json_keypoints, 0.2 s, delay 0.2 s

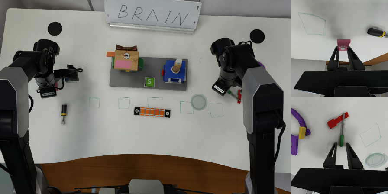R 400 -277 17, -16 -21 -97, -78 63 -1, 32. L 374 373 40, -9 26 -96, -96 -27 2, 29. Camera 195 14 951, 17 1 -99, 3 -100 0
{"right": {"points": [418.5, -252.2, 132.7, 420.1, -293.4, 17.1, 379.6, -260.8, 16.6]}, "left": {"points": [384.5, 342.2, 155.6, 350.1, 366.3, 40.6, 397.3, 379.6, 39.7]}}

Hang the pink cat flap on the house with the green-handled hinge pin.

{"right": {"points": [418.5, -253.0, 131.4, 407.5, -283.3, 15.4, 391.9, -270.7, 15.3]}, "left": {"points": [384.6, 342.2, 155.8, 364.2, 370.2, 40.5, 383.5, 375.6, 40.2]}}
